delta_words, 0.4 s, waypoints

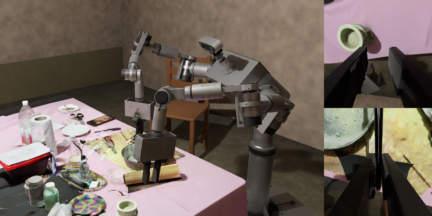R -113 768 1759, -1 100 0, -91 -1 42, 7. L -40 685 1155, -14 98 -10, 81 17 56, 30. Base. Camera 866, 0 34 94, 100 0 0

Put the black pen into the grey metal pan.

R right 35 down 6 near 88 ccw 2 close 4 L right 0 tipaway 0 close 2 B500500501
